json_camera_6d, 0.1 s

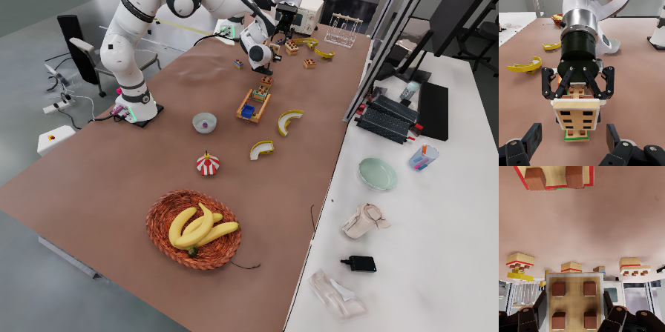R 140 -662 1364, 29 -36 88, -92 -34 17, 63. L 169 -745 1351, -37 93 -8, -92 -35 18, 75. Camera 851, 7 -59 -81
{"right": {"position": [0.140, -0.662, 1.364], "rotation": [-0.241, 0.868, 0.434, -0.925, -0.341, 0.168], "gripper": 0.063}, "left": {"position": [0.169, -0.745, 1.351], "rotation": [-0.140, -0.145, -0.979, -0.920, -0.348, 0.183], "gripper": 0.075}}

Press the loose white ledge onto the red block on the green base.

{"right": {"position": [0.140, -0.662, 1.365], "rotation": [-0.241, 0.868, 0.435, -0.925, -0.341, 0.168], "gripper": 0.023}, "left": {"position": [0.171, -0.751, 1.352], "rotation": [-0.139, -0.145, -0.980, -0.919, -0.350, 0.183], "gripper": 0.075}}
